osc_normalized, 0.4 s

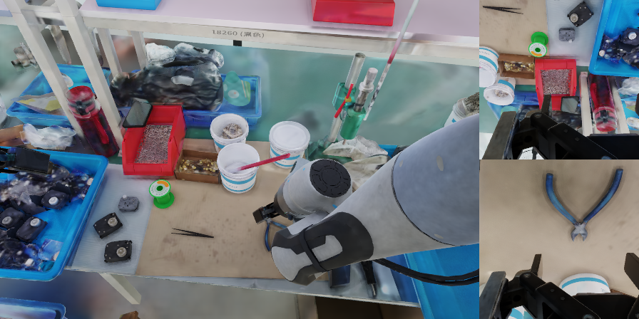R 463 -97 93, 34 16 -93, -42 91 0, 88. L 347 361 411, 48 -2 -88, -1 100 -2, 88. Camera 53 -11 811, 63 2 -77, 3 -100 0

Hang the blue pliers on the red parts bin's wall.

[0.020, 0.024, -0.067, -0.009, -0.001, 0.022, -1.00, 0.000, 0.000, 0.000, 0.000, 0.000, 0.000, -0.99]
